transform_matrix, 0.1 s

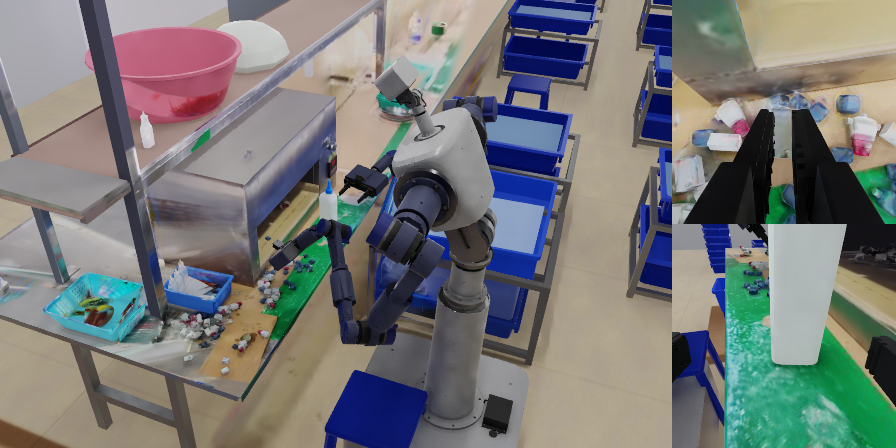R 493 -367 101, 28 93 -23, 96 -28 1, 82. L 583 88 85, 66 -11 -74, -16 -99 0, 7. Base. Camera -219 1524 1354, 31 -76 -56, -93 -38 0
right matrix: 0.055 0.959 0.276 0.493 0.219 -0.282 0.934 -0.367 0.974 0.009 -0.225 0.101; gripper: 0.082
left matrix: 0.732 -0.163 0.662 0.583 -0.118 -0.987 -0.112 0.088 0.671 0.004 -0.741 0.085; gripper: 0.007
base: 0.000 0.000 0.000

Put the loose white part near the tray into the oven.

right matrix: 0.055 0.959 0.279 0.493 0.218 -0.284 0.934 -0.367 0.974 0.010 -0.225 0.101
left matrix: 0.725 -0.163 0.669 0.595 -0.117 -0.987 -0.114 0.038 0.679 0.004 -0.734 0.086; gripper: 0.002
